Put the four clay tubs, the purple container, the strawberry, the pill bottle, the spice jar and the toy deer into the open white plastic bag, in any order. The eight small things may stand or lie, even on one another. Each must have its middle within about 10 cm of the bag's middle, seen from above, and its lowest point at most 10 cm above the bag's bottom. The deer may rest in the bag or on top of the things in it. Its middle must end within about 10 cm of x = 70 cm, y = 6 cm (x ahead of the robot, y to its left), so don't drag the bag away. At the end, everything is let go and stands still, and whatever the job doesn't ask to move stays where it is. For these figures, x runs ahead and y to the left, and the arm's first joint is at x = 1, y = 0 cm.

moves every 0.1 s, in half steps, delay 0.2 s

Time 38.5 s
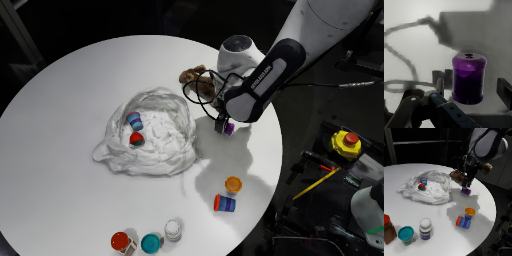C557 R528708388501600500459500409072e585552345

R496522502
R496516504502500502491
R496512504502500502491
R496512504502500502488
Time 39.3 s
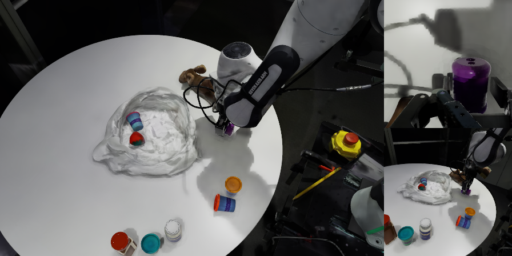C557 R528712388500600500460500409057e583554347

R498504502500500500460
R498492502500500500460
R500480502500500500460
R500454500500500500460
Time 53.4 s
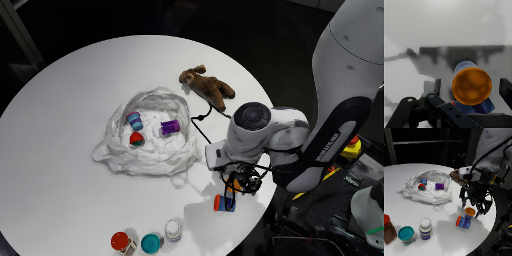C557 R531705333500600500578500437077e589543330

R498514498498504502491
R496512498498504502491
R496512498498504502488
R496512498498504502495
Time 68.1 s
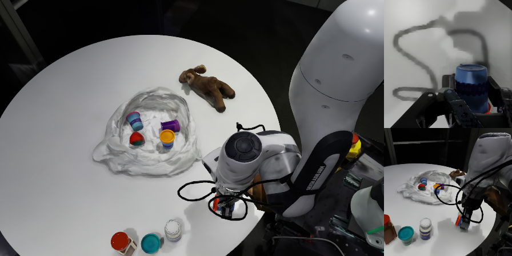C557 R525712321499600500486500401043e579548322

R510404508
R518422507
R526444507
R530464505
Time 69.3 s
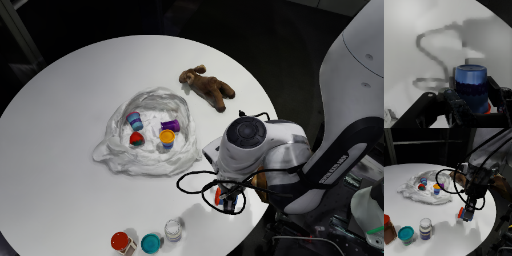C557 R526699321500600500486500401043e591540321

R496506498
R496506498
R496506498
R496506498
R496506498
R496506498
R496506498
R494504498
R494502500
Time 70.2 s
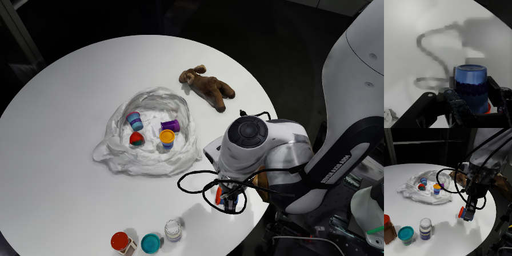C557 R527699321500600500486501401043e592540321

R494502500
R496500500
hold
hold
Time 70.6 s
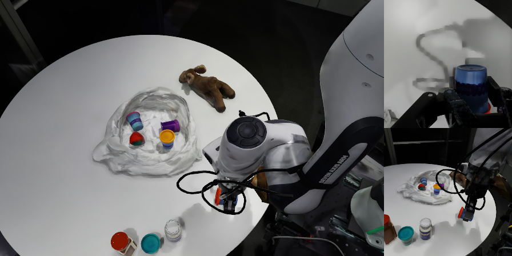C557 R526699321500600500486500401043e591540321

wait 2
R484490511
R471480523500502502490
R452474538500506500490
R442472553500508498490
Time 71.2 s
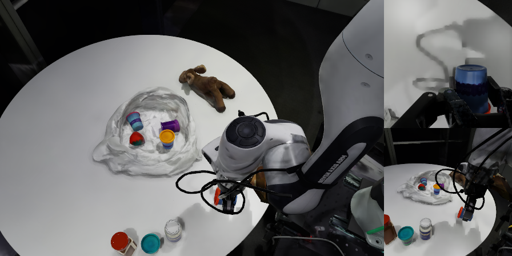C557 R525699321500600500486500401043e591541321

R437472559500510498490
R433478559498510498490
R433484559498512496490
R433488559498512496490
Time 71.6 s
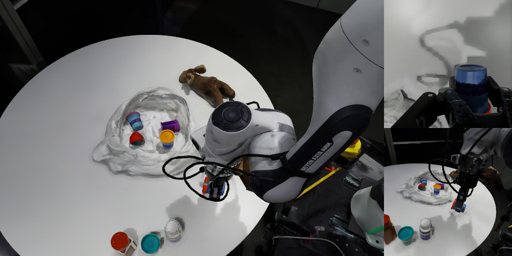C557 R516694328498600501481500402043e591541322

R431490559498512496490
R429492559498514496490
R429492559498514494490
R429492559498514494490
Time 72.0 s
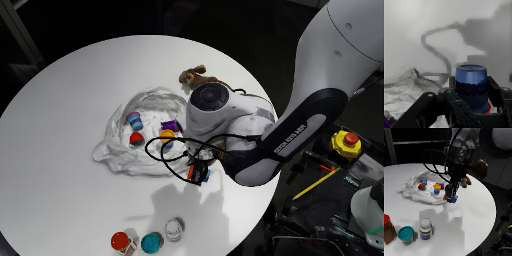C557 R506691336498600501474500403043e588543325

R427492559498516496490
R427492559500518496490
R427494559500518496490
R427494559498518496490
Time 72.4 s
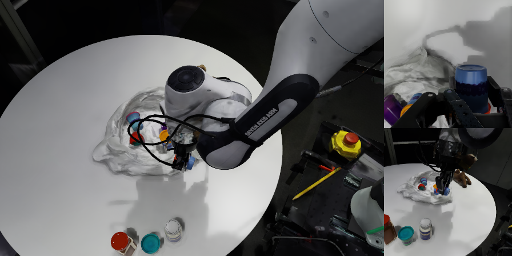C557 R495689345498600500468500405043e583546329

R425498559498518496490
R425500561498518496490
R423508561498518494490
R423512561498518494490
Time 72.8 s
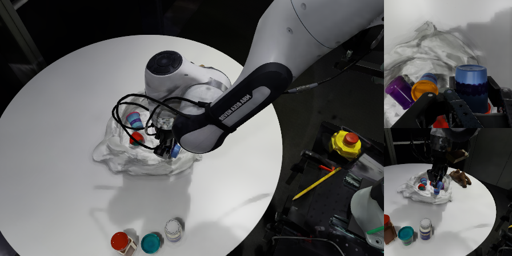C557 R484687354498600501461500408043e578551332

R421524560498516496490
R419534560498516496490
R442532543498512496490
R450548536500510496490
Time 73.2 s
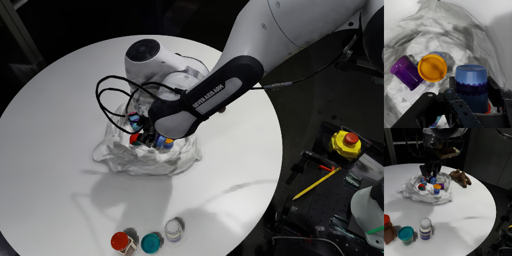C557 R474688362498600500454500411043e572558335

R453560532500508496490
R465572524500506496490
R475576517500504496490
R486566511
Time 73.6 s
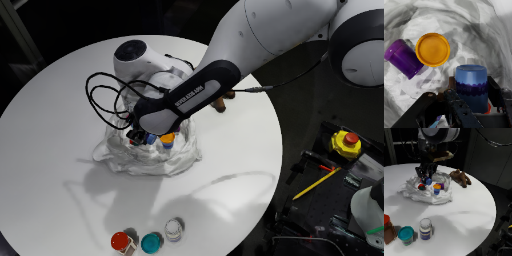C557 R466695368498600500451499413043e565567339

R490554508
R492542508
R492534508
R492526508
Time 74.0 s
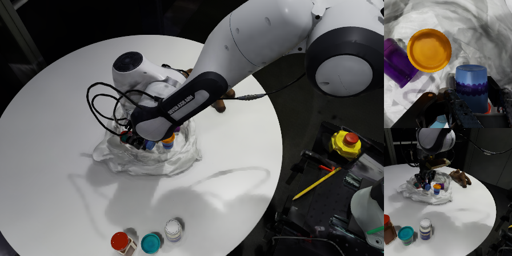C557 R465705368500600498451499413043e561574341

R494522506
R496520506
R498520506
R500518506
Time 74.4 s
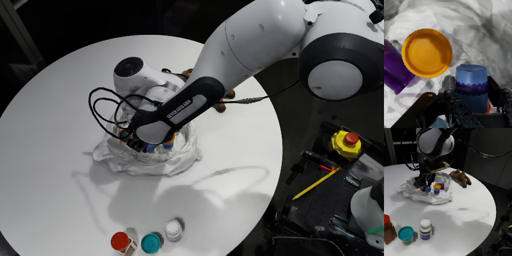C557 R465709368500600498450498413043e560577341

R502512506
R504508506
R504504506
R504504506
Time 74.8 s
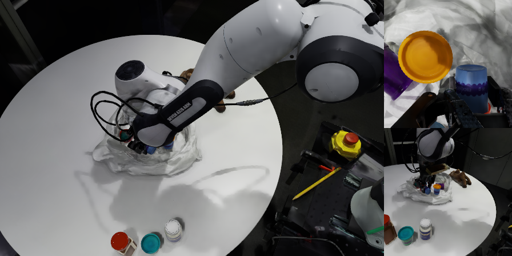C557 R465711368500600498450498413043e559578341

R504504506
R504504504
R504504504504502500515
R504504504504502500515
R504504504504502500515
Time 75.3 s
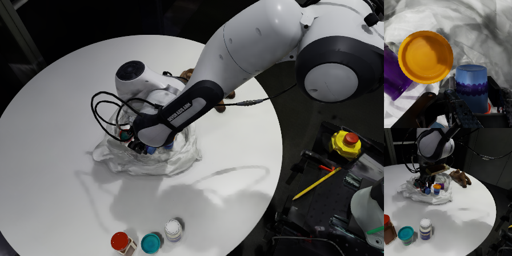C557 R465711368500600498450498413043e559578341

R504504502504500500509
R504502502
R504502502
hold
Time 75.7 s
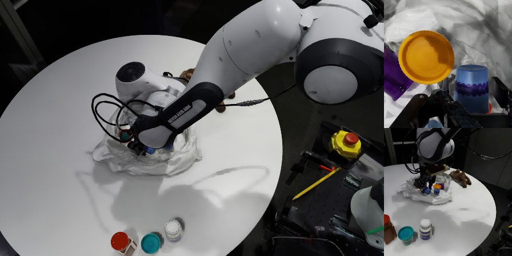C557 R465712369500600499450499414058e559578341

hold
hold
hold
hold
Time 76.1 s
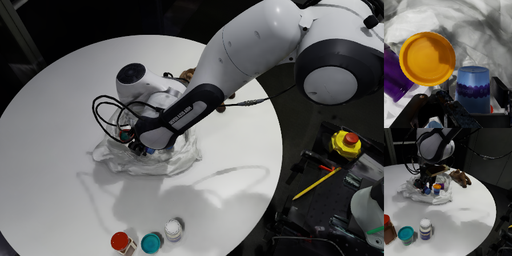C557 R465712369500600500450500413058e559578340

R500476500
R500454500
R502428494
R505408486
R514402465
R522404445496498494500
R527420423496494494500
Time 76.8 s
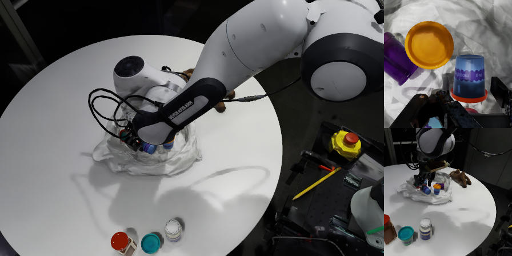C557 R463705370497600502450500413058e561575339

R530434411496492494500
R534452402496490494500
R536464400498490494500
R534474400498488494500
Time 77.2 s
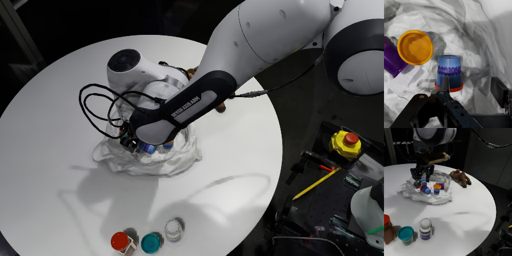C557 R463694361497600501453500412058e564567336

R532480403500488494500
R528484405500486496507
R524488405500486498507
R522492407500486498511
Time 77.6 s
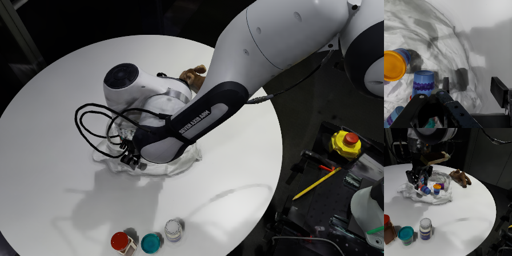C557 R466692346499600500458500409059e566562330

R520494407500486500506
R518494407498486500510
R516494407498486500506
R516494409500486500500
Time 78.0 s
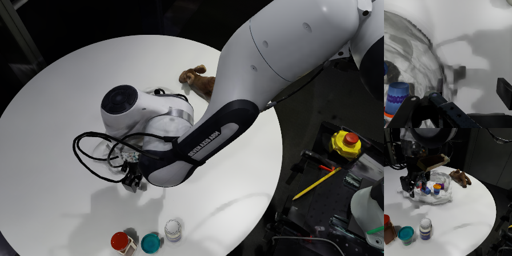C557 R468692332500600500464500407072e567560326

R516494411500486500500
R516496409500486502500
R514496409500486502500
R514496409500488500500
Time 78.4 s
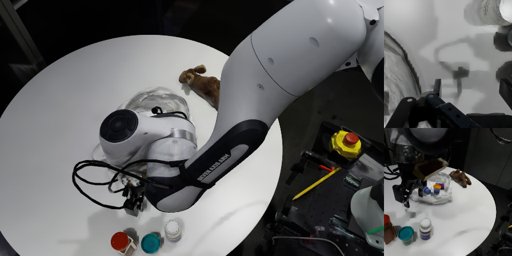C557 R470693318500600500471500404077e567559322

R514496415500488500500
R509494438500492500500
R508496448500492500500
R506496458
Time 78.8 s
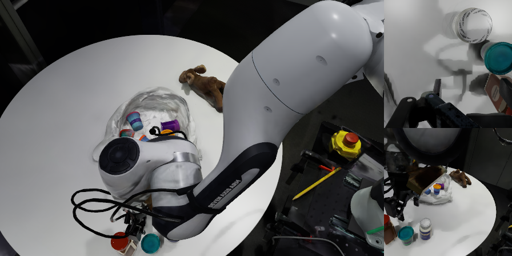C557 R472694304500600500478500403077e567559318

R506498460500496502500
R504498462500496502500
R503498470
R503500476
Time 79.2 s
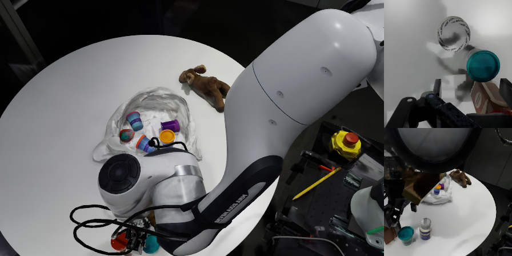C557 R473695297500600501480501402077e566558315

R501502480
R499504482
R499506480498498500500
R499508478
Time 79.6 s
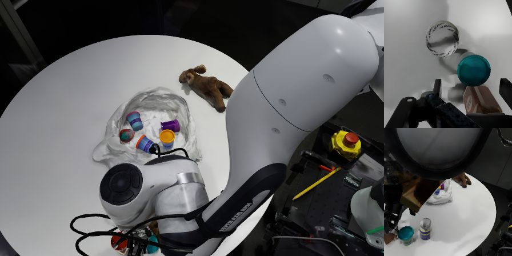C557 R474695294500600501481501402077e566558314

R497508478
R495508482
R495506488
R494504492
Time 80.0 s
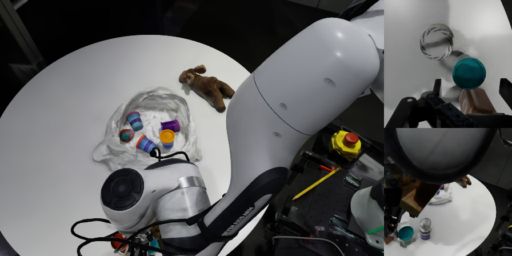C557 R474696292500600501482501402077e566559313

R494504492
R494504494
R494504494
R494502496
R494500498
R494500498
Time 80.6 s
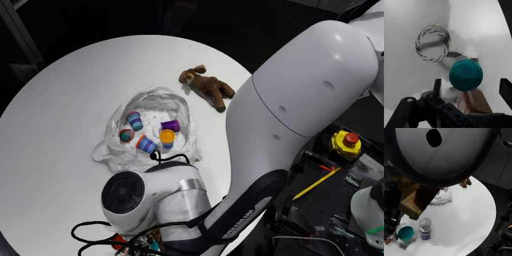C557 R474696291500600500482500402077e566559313

R494500500
hold
hold
hold
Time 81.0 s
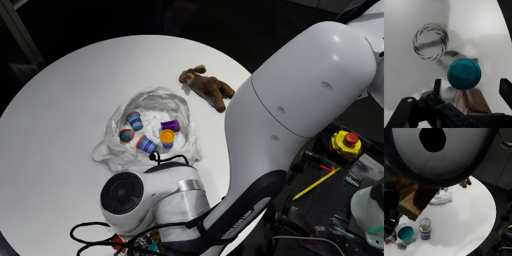C557 R474696290500600500482500402077e566559313

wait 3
R500512502
R496528504
R496544504
R494554504
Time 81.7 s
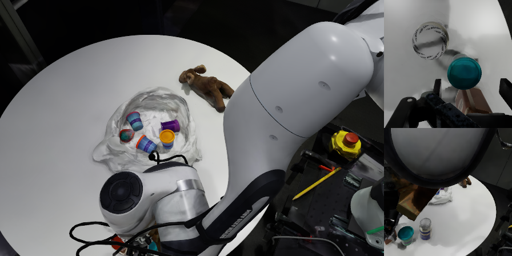C557 R473697291500600500482500402077e565560313

R494556504
R494552504
R494540504
R496530504
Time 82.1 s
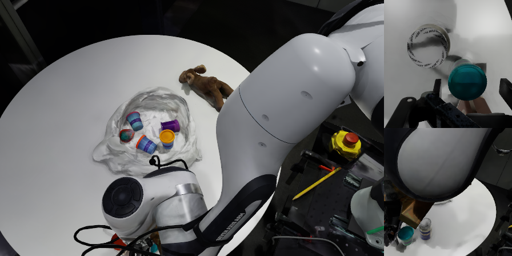C557 R474704291501600500483500402077e562563314

R498518504
R498508504
R498504504502500504491
R498502504502500504491
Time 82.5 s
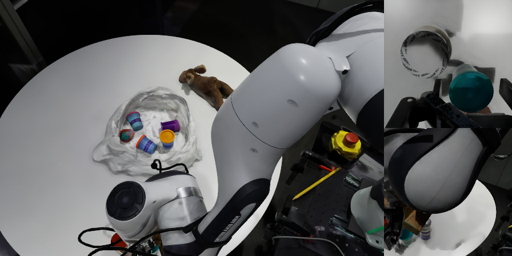C557 R474709291501600499482499402077e560566314

R498502504502500502487
R498504506502500502494
R498502506502500502460
R498502504502500502460
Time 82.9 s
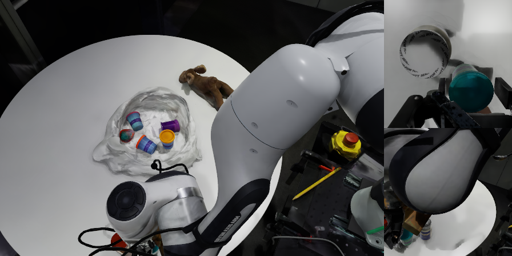C557 R474709291501600499483499402064e560566314

R500500500502500502460
R502500500500500502460
R502488500500500500460
R504478500500500500460
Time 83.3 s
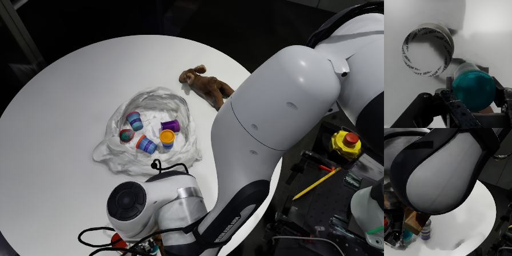C557 R474709291500600500483500402050e560566313

R504452500
R504424500
R506410500
R514406499
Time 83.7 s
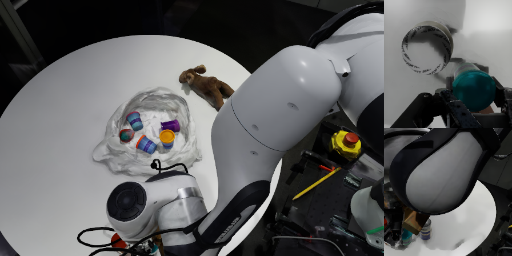C557 R473708291499600500483500402050e560566313

R524428499
R528452499498502494490
R532472499498502492490
R530482499496502492490
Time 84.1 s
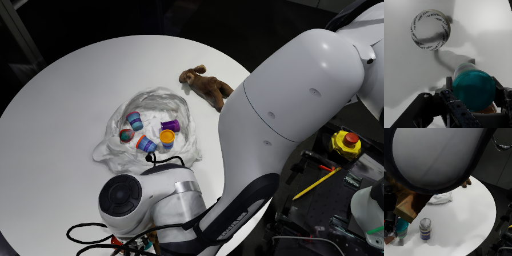C557 R470698291497600501483501401050e564561313

R528484499496502492490
R526484499496502492490
R520482499498500494490
R514484501
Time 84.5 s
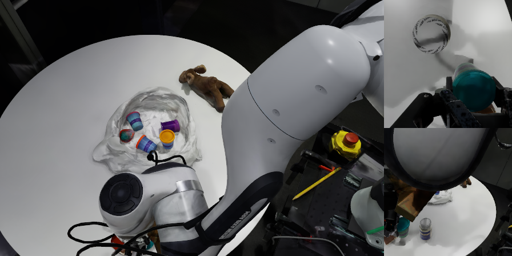C557 R472697291498600501482501402050e565560313

R508488500
R504496500
hold
R498506500
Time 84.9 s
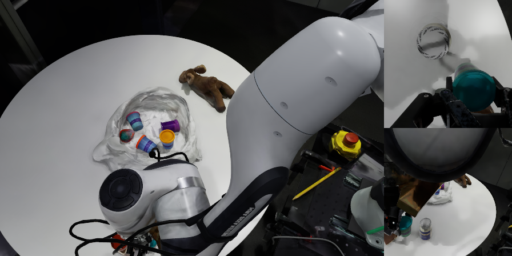C557 R474695291500600500482500402050e566558313

R496506500
R496504500
R494504500
R494504500
R494504498
R494504498
R494504498
R494482502
R494460506
R493438522
R498420538500496500490
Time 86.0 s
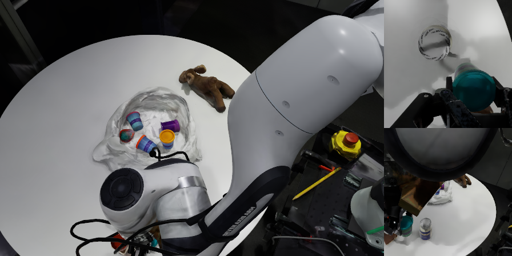C557 R474694291500600500483500402050e567558314

R501418560500492500490
R501426574500488498490
R504444586500484498490
R506458588500482498490
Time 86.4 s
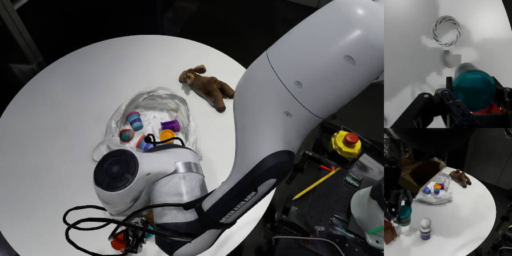C557 R472686297499600500485500401050e570555315

R504472588500482498490
R504480588500480498490
R502486586500478498490
R498488586500478498490
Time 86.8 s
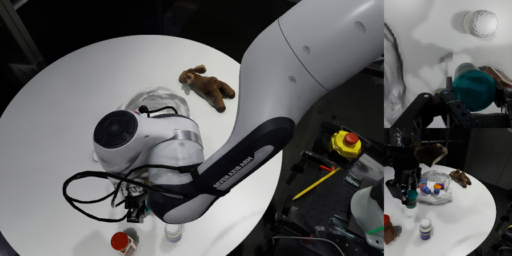C557 R471681311499600500493500400050e573552320

R496490586500478498490
R494494586500476498490
R490498587500476498490
R488502587500476498490
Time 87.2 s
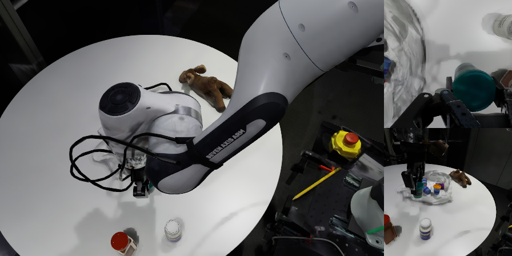C557 R471680325499600500505500400050e574552325

R486506587500476500490
R484508587500476500490
R484510589500474498490
R482508591500474498490
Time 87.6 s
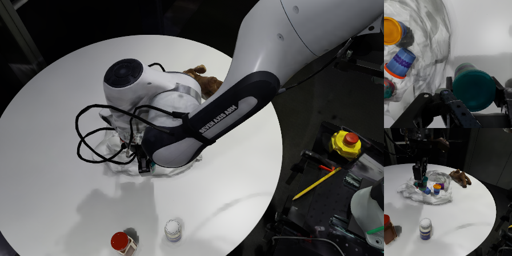C557 R471679339499600500517500401050e574553330

R482510593500476498490
R480510593500476498490
R480512593500476498490
R480516593500476498490
